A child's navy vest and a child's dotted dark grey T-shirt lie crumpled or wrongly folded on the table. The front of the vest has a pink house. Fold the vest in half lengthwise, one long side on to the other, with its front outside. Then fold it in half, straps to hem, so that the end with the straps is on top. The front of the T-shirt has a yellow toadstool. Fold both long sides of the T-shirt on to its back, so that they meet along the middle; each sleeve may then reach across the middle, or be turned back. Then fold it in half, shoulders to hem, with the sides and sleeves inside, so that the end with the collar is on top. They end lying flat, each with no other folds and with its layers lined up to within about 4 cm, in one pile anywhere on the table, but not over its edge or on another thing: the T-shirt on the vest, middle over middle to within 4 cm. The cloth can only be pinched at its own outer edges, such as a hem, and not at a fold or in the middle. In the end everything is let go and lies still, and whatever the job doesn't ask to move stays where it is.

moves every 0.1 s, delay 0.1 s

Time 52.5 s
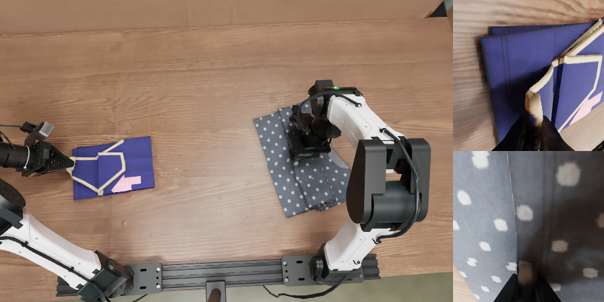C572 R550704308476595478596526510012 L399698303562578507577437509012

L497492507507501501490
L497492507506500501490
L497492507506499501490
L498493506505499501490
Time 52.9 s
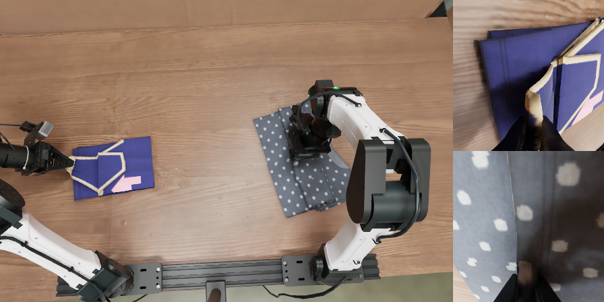C572 R550704308476595478596526510012 L399698303563578508577437506012

L499493504504499500490
L499494503
L499494502
L499495501
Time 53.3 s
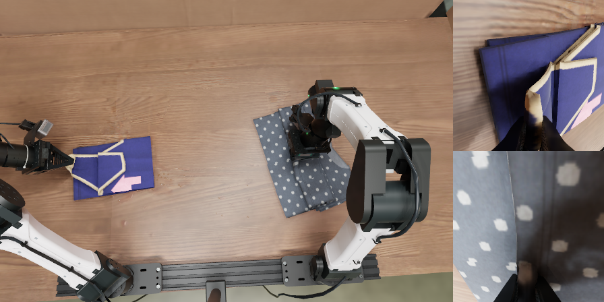C572 R550704308476595478596526510012 L399697305563577510577436504012

L499495501
L499496500
L499498500
hold
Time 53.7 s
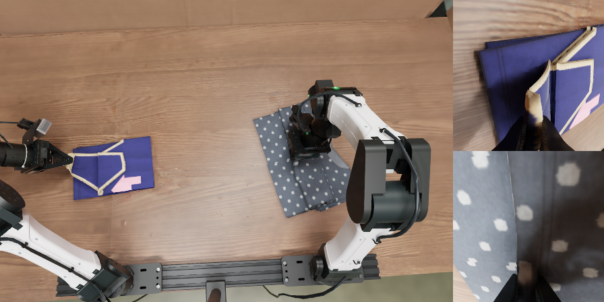C572 R550704308476595478596526510012 L399696305562577511577437503011

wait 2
L499500500500500500521
L499500500500500500521
L500500499500500500516
L500501499
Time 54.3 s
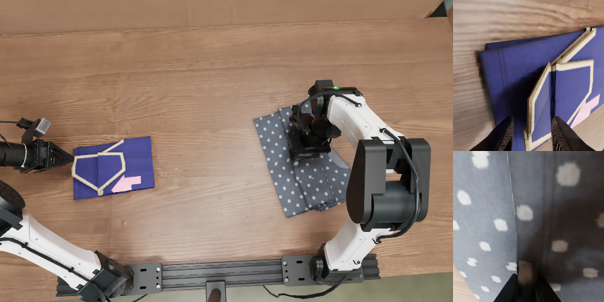C572 R550704308476595478596526510012 L399696305562577512578437503030

hold
hold
L498498499499500500509
L496495498499500500509
